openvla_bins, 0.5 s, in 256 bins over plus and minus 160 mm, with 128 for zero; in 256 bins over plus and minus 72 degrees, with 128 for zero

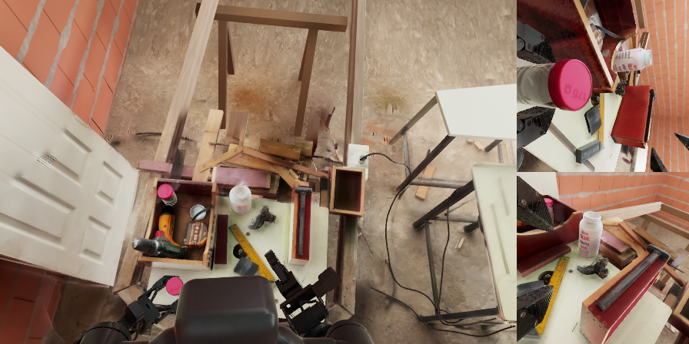R 48 260 1161, -30 -42 86, 48 71 52, 75. L -246 365 1241, 67 -43 61, 67 70 -25, 49. Camera 1348, 2 -39 -92

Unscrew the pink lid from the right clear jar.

117 130 129 115 114 147 202 183 124 113 143 117 134 80
